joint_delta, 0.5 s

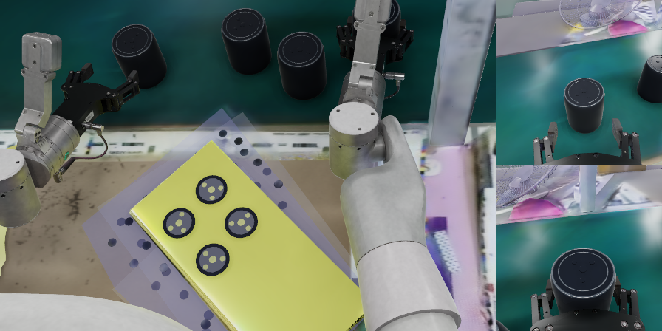R joints 17 8 -18 -67 19 6 -21, 641 -230 67, 95 -14 -28, -15 -99 0, 70. L joints -7 29 30 -92 -34 13 14, 554 163 93, 92 -22 -34, -23 -97 0, 70. Camera -19 -197 832, 48 16 -86, 6 -99 -15

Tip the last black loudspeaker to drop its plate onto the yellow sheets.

R534493499566500468519459 L500500500500500500500501
